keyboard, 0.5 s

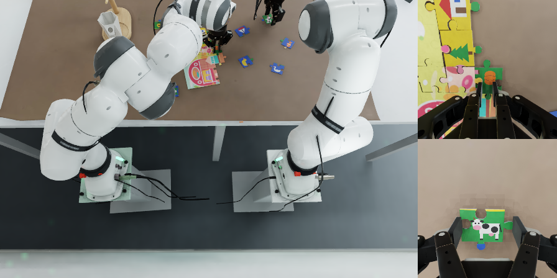R 300 883 917, 0 100 0, 34 0 -94, 64. L 46 897 752, 1 100 -1, 98 -1 21, 20. Camera 913, 1 94 33, 100 -1 0

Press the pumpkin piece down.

R> f1 s1 x8 L> d1 r32 w9 x1
